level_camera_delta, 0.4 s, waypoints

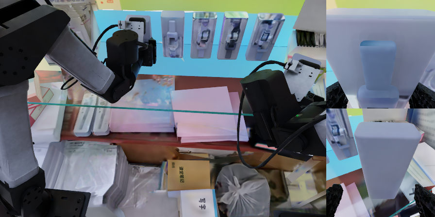R 278 443 356, 51 36 78, 83 0 -55, 93. L -92 453 566, 11 22 97, 99 2 -12, 69. Camera 539, -4 82 57, 100 5 0

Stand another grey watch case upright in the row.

R501498499501501500501 L500491502503500498481
